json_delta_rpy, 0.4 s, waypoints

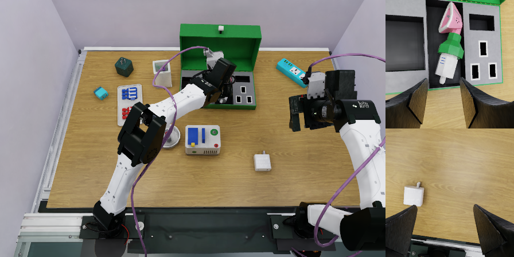R 276 -292 204, 57 11 -82, 19 -98 0, 78. L 480 -52 99, 76 -18 -63, -4 -97 23, 44. Camera -172 50 947, 49 0 -87, 0 -100 0

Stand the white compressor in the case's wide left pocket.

{"right": {"grip": 0.96}, "left": {"position": {"x": -181.8, "y": 48.3, "z": 42.0}, "rotation": {"roll": 9.9, "pitch": -0.5, "yaw": 2.5}, "grip": 1.00}}
